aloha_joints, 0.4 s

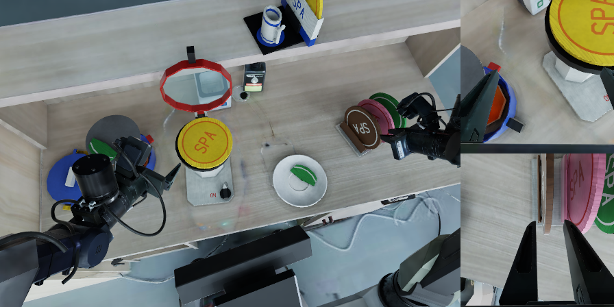R joints -39 92 -32 -12 34 -38, 300 -457 139, 60 11 -79, 17 -98 0, 22. L joints -32 106 -48 -38 -7 18, 401 77 186, 61 -59 -53, -71 -70 -5, 90. Camera 140 0 792, 34 -12 -93, -32 -95 0
[-0.550, 1.852, -0.840, -0.662, -0.117, 0.311, 0.86, -0.682, 1.608, -0.567, -0.217, 0.589, -0.657, 0.21]

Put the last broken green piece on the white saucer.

[-0.364, 1.840, -0.847, -0.616, -0.285, 0.359, 0.87, -0.682, 1.608, -0.567, -0.217, 0.589, -0.657, 0.21]
